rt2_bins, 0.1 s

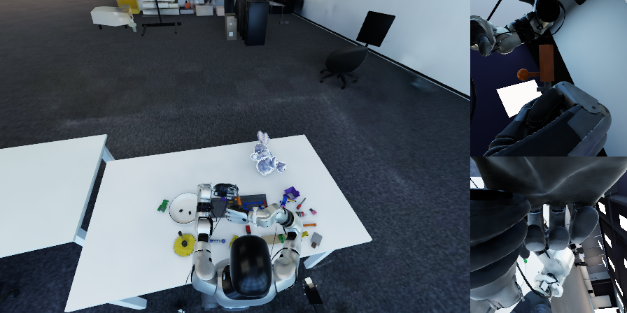R 255 33 248, 80 16 -57, 26 -96 10, 34, tips 5 -73 136, 5 -120 134, 13 -77 86, 28 -80 86, 39 -82 70. L 365 7 202, -30 -89 35, 53 -46 -71, 7, tips 10 82 130, 5 102 129, 10 78 85, 25 81 82, 38 84 71. Camera -129 50 1011, 66 -4 -75, -4 -100 2

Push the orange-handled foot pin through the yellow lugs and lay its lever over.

0 131 123 120 112 111 121 160 128 128 128 128 128 128 128 128 128 128 128 128 128 128 128 128 128 128 128 127 128 255 128 128 128 128 128 128 128 128 128 128 128 128 128 128 128
